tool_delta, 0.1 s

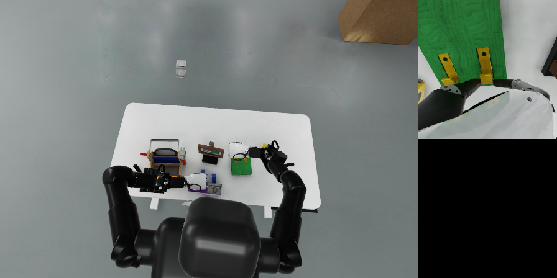R 173 1197 438, 9 99 15, -99 6 15, 15, tips -19 119 199, -20 162 220, -32 110 174, -53 115 167, -72 125 156. L -42 1190 251, -4 100 -5, 100 4 0, 25, tips 30 114 189, 33 175 200, 39 126 148, 60 131 142, 82 134 135. Camera 1247, 1 91 41, 100 -1 0

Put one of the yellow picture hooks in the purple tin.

R497499485500500500485t500500500r500500500 L500497502501500500475t500500500i500499500r500500500
